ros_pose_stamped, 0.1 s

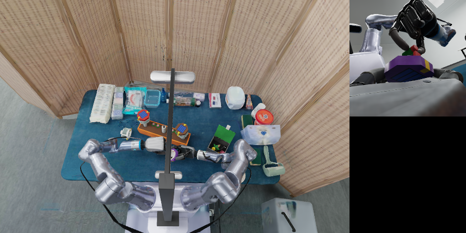R 266 -22 144, -38 82 44, 70 56 -44, 73, tips -16 85 134, -22 149 134, -28 82 85, -45 82 78, -63 85 72. L 265 16 181, -23 -62 -75, 0 -77 63, 13, tips -6 95 114, 14 113 144, 16 84 79, 34 89 74, 51 88 66. Camera -188 -7 1331, 52 -1 -85, 2 -100 3
right_pose: {position: {x: 0.2657, y: -0.0215, z: 0.1442}, orientation: {x: -0.388, y: -0.360, z: -0.264, w: 0.807}}
right_gripper: {position: 0.0734}
right_thumb: {thumb_x: -0.0158, thumb_y: 0.0846, thumb_z: 0.1336}
right_index: {index_x: -0.0223, index_y: 0.1487, index_z: 0.1342}
right_middle: {middle_x: -0.0282, middle_y: 0.0815, middle_z: 0.0854}
right_ring: {ring_x: -0.0450, ring_y: 0.0823, ring_z: 0.0776}
right_little: {little_x: -0.0631, little_y: 0.0850, little_z: 0.0725}
left_pose: {position: {x: 0.2646, y: 0.0159, z: 0.1810}, orientation: {x: 0.935, y: -0.038, z: -0.107, w: 0.335}}
left_gripper: {position: 0.0127}
left_thumb: {thumb_x: -0.0061, thumb_y: 0.0947, thumb_z: 0.1140}
left_index: {index_x: 0.0144, index_y: 0.1132, index_z: 0.1437}
left_middle: {middle_x: 0.0162, middle_y: 0.0841, middle_z: 0.0791}
left_ring: {ring_x: 0.0341, ring_y: 0.0894, ring_z: 0.0735}
left_little: {little_x: 0.0514, little_y: 0.0876, little_z: 0.0664}

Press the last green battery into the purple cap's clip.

right_pose: {position: {x: 0.2657, y: -0.0215, z: 0.1443}, orientation: {x: -0.389, y: -0.360, z: -0.263, w: 0.806}}
right_gripper: {position: 0.0279}
right_thumb: {thumb_x: -0.0158, thumb_y: 0.0844, thumb_z: 0.1338}
right_index: {index_x: -0.0223, index_y: 0.1484, index_z: 0.1342}
right_middle: {middle_x: -0.0282, middle_y: 0.0816, middle_z: 0.0853}
left_pose: {position: {x: 0.2637, y: 0.0118, z: 0.1753}, orientation: {x: 0.935, y: -0.030, z: -0.109, w: 0.336}}
left_gripper: {position: 0.0000}
left_index: {index_x: 0.0144, index_y: 0.1130, index_z: 0.1436}
